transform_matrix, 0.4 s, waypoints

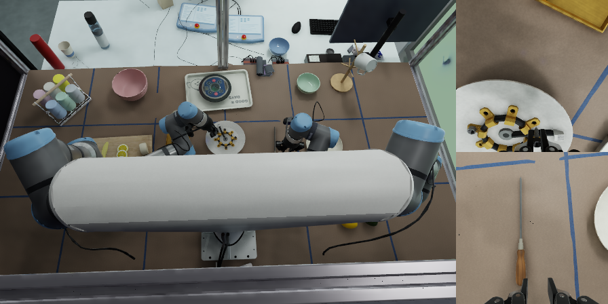R 352 -302 142, 0 0 -100, -9 -100 0, 30. L 513 49 72, 12 -38 -92, 95 31 0, 12. Camera -165 23 1438, 37 -2 -93, -4 -100 1
right matrix: 0.996 -0.093 0.002 0.352 -0.093 -0.996 0.000 -0.302 0.002 0.000 -1.000 0.142; gripper: 0.030
left matrix: -0.281 0.952 0.118 0.513 0.872 0.305 -0.383 0.049 -0.401 -0.004 -0.916 0.072; gripper: 0.012

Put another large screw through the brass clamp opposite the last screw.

right matrix: 0.995 -0.095 0.002 0.352 -0.095 -0.995 0.000 -0.302 0.002 0.000 -1.000 0.142
left matrix: -0.277 0.953 0.120 0.512 0.871 0.302 -0.387 0.047 -0.405 -0.003 -0.914 0.065; gripper: 0.000
